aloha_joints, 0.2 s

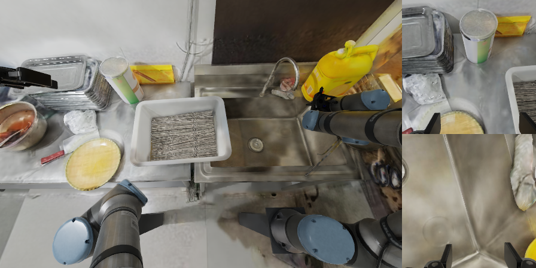R joints -104 -113 -124 -9 102 -88, 544 -570 35, 44 11 -89, 88 -26 40, 62. L joints -45 -54 -110 -85 70 42, 381 421 427, 49 0 -87, -2 -100 -1, 88. Camera 80 -8 757, 42 0 -91, -1 -100 -1
[-0.784, -0.945, -1.915, -1.481, 1.220, 0.733, 1.00, -1.810, -1.974, -2.163, -0.153, 1.780, -1.531, 0.70]

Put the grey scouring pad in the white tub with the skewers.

[-0.784, -0.945, -1.915, -1.481, 1.220, 0.733, 1.00, -1.724, -2.014, -2.080, -0.195, 1.704, -1.495, 0.71]
